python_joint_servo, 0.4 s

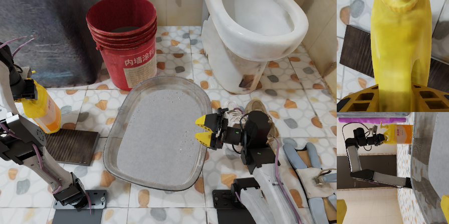R joints 5 37 26 -2 -70 75, 173 -139 258, 25 97 -8, 3 -9 -100, 94. L joints 28 104 118 -91 -7 14, 307 495 258, 14 21 -97, 27 -95 -17, 23. Camera -159 -40 856, 56 1 -83, 0 -100 -1
right.servo_j([0.084, 0.648, 0.450, -0.030, -1.224, 1.310])
right.gripper.move(0.094)
left.servo_j([0.481, 1.807, 2.051, -1.585, -0.126, 0.236])
left.gripper.move(0.023)

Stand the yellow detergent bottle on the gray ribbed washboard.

left.servo_j([0.596, 1.609, 1.900, -1.490, -0.302, -0.247])
left.gripper.move(0.000)
